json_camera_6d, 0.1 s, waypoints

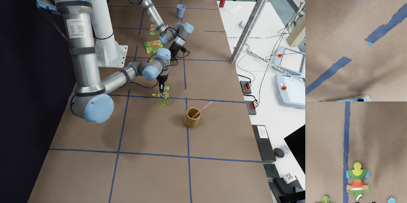R 60 -82 1218, 0 57 82, 6 -82 57, 21. L 103 -304 1410, -51 76 39, 61 65 -45, 0. Camera 1004, 0 -57 -82
{"right": {"position": [0.060, -0.082, 1.218], "rotation": [-0.998, -0.048, 0.036, 0.060, -0.821, 0.568], "gripper": 0.021}, "left": {"position": [0.103, -0.304, 1.410], "rotation": [0.602, -0.011, 0.799, 0.614, 0.645, -0.454], "gripper": 0.000}}

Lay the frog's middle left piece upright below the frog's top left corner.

{"right": {"position": [0.059, -0.109, 1.248], "rotation": [-0.995, 0.084, -0.054, -0.100, -0.818, 0.567], "gripper": 0.021}, "left": {"position": [0.103, -0.305, 1.414], "rotation": [0.601, -0.012, 0.799, 0.614, 0.647, -0.452], "gripper": 0.000}}
